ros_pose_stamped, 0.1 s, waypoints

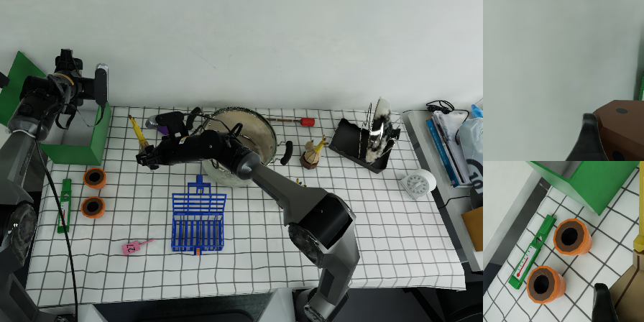R 366 94 177, 26 69 -68, 54 -69 -49, 47. L 559 271 225, 75 7 -65, -66 12 -75, 58. Camera -1 12 864, 44 -19 -88, -10 -98 16
right_pose: {position: {x: 0.3658, y: 0.0941, z: 0.1767}, orientation: {x: -0.889, y: -0.220, z: -0.228, w: 0.329}}
right_gripper: {position: 0.0466}
left_pose: {position: {x: 0.5588, y: 0.2710, z: 0.2253}, orientation: {x: -0.615, y: 0.669, z: -0.252, w: 0.332}}
left_gripper: {position: 0.0580}

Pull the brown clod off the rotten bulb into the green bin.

right_pose: {position: {x: 0.3969, y: 0.0902, z: 0.1946}, orientation: {x: -0.870, y: -0.241, z: -0.327, w: 0.279}}
right_gripper: {position: 0.0011}
left_pose: {position: {x: 0.5667, y: 0.2910, z: 0.1764}, orientation: {x: -0.672, y: 0.652, z: -0.228, w: 0.268}}
left_gripper: {position: 0.0177}
